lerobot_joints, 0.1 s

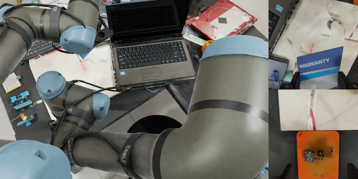R joints -18 -113 -108 -49 92 41, 294 213 30, 0 0 -100, 52 -85 0, 87. L joints -94 -94 -106 -59 105 -226, 535 181 222, 17 25 -95, -70 72 6, 64. Camera 3 -8 866, 48 0 -88, 2 -100 1
{"right_j1.pos": -17.9, "right_j2.pos": -113.3, "right_j3.pos": -108.4, "right_j4.pos": -48.7, "right_j5.pos": 91.5, "right_j6.pos": 40.5, "right_grip.pos": 100, "left_j1.pos": -93.9, "left_j2.pos": -93.7, "left_j3.pos": -106.3, "left_j4.pos": -59.2, "left_j5.pos": 105.2, "left_j6.pos": -226.0, "left_grip.pos": 74}

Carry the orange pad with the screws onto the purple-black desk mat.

{"right_j1.pos": -17.9, "right_j2.pos": -113.6, "right_j3.pos": -108.5, "right_j4.pos": -48.1, "right_j5.pos": 91.6, "right_j6.pos": 40.5, "right_grip.pos": 100, "left_j1.pos": -93.9, "left_j2.pos": -93.7, "left_j3.pos": -106.3, "left_j4.pos": -59.2, "left_j5.pos": 105.2, "left_j6.pos": -226.0, "left_grip.pos": 27}
